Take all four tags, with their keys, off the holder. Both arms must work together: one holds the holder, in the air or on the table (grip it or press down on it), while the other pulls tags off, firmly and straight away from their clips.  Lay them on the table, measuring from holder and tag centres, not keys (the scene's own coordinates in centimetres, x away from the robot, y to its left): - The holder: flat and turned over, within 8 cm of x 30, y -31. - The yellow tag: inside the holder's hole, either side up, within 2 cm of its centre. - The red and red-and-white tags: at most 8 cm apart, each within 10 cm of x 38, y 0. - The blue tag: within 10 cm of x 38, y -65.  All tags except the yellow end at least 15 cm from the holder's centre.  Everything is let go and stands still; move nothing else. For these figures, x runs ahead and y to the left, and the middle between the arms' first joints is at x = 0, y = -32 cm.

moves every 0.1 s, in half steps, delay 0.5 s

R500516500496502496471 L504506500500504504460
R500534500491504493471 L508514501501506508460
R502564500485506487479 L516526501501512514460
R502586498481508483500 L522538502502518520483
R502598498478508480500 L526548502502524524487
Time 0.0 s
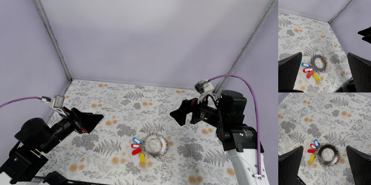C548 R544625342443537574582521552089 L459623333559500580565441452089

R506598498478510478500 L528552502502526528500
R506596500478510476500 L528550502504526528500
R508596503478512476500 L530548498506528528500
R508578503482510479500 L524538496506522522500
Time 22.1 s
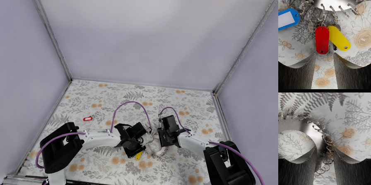C548 R542709343490589545597499523033 L497709327534593511542496409035

R496504498 L520504521515496493500
R496504498 L518504521513496493500
R496504498 L518504521513496493500
R496504498 L516504521511496493500
R496504498 L515504517512496495500
R496504498 L515504517512496495500
R496504498 L515504517512498495500
R496504498 L513504517512496495500
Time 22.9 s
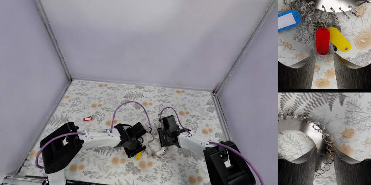C548 R542709343490589545597499523033 L497709327535593512542496409035

R496504498 L511504515510498495500
R496504498 L509504513508498497500
R496504498 L509504511506498498500
R496504498 L509504509506498498500
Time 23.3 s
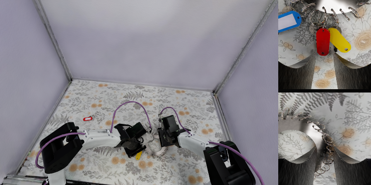C548 R542709343490589545597499523033 L498709327535593513542496410035

R496504498 L509504509
R496504498 L509504509
R496504498 L507504509
R496504498 L504504504
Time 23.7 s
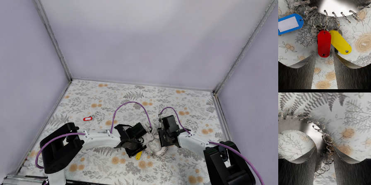C548 R542709343490589545597499523033 L498709328536592515543498410035

R496504498 L502504502
R496504498
R496504498
R496504498 L498504500
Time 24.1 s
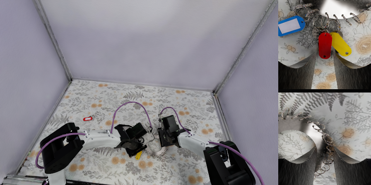C548 R543709343490589545597499523033 L499709329537591517543499410035

R496504498 L498504500
R496504498 L498504500
R496504498 L500504498
R496504498 L500504498
R496504498 L500504498
R496504498 L498504500
R496504498 L500500500
R496504498 L500498500
R496504498 L500498500500500500466
R496504498 L500498500500500500466
R496504498 L498500498500500500478
R496504498 L498498496498500500479
R496504498 L498498498498500500479
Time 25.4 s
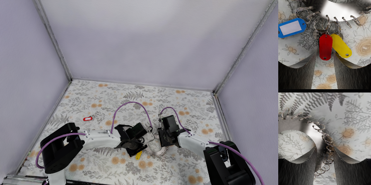C548 R543709343490589545597499523033 L500709330537591518543500410035

R496504498
R496504498 L490498495
R496504498 L483496491
R496504498 L455492484
R496504498 L426488478
R496504498 L420488476
R496504498 L397478470495500512490
R498504498 L375472464491498519490
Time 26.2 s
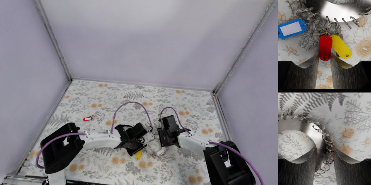C548 R543709343490589545597499523033 L500709330538591519543500410022

R500506500 L354470459490498523490
R500504500 L372452478495500514490
R500506500 L403434496500506502490
R500504500 L422432504502508498490
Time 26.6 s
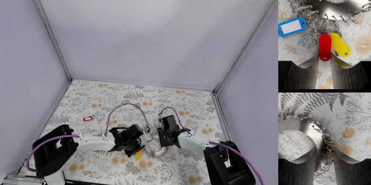C548 R542709343489589545597500524033 L499707329547586521542499409022

R498504500 L425446516502514496490
R500506500 L426460526500518494490
R498504500 L422472532500522494490
R498504500 L425474538499524492490
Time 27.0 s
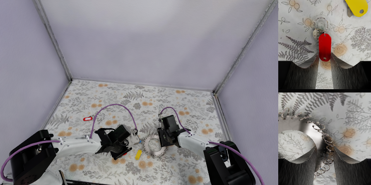C548 R542709343489589545597500524033 L479706324537591519545500411022

R498504500 L433472539501528490490
R498504500 L437470543503532488490
R498504500 L460470531503528488490
R498504500 L465470535503530486490
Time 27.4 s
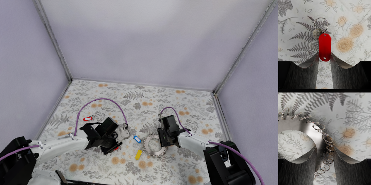C548 R542709343489589545597500523033 L467700329537591520545501411022

R498504498 L465468543505530486490
R498504500 L452466556505528484490
R498504500 L465466545505524486490
R496504498 L467464543505526486490
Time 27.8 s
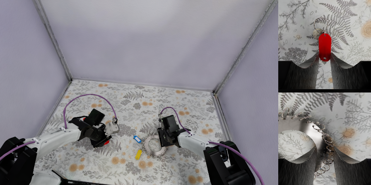C548 R542709343490589545597500523033 L453700336539591517542500409022

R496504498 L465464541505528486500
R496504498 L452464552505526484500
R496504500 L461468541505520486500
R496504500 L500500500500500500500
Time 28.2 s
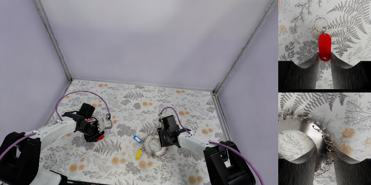C548 R542709343490589545597499523033 L444700344542590514535498406011

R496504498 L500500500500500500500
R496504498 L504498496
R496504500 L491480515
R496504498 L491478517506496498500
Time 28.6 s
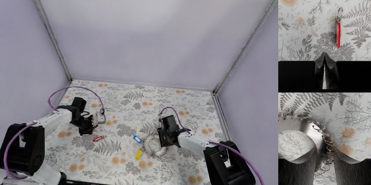C548 R542709343490589545597499523033 L436700352545589512529499404000

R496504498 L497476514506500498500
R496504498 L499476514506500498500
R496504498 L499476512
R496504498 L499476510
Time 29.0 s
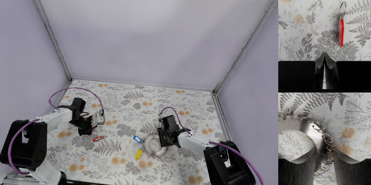C548 R543709343490589545597499523033 L435703351544589509528496404000

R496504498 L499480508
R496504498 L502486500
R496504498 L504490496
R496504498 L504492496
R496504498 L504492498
